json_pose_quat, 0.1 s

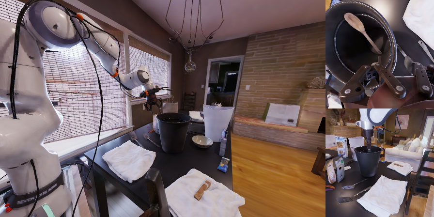R 600 47 306, 20 -26 -95, -70 64 -32, 55. Camera 89 -526 510, 69 69 -22, 70 -71 1
{"arm": {"position": [0.600, 0.047, 0.306], "rotation": [0.040, -0.395, 0.904, -0.161], "gripper": 0.055}}

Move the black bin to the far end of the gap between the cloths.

{"arm": {"position": [0.596, 0.059, 0.308], "rotation": [0.068, -0.381, 0.905, -0.177]}}
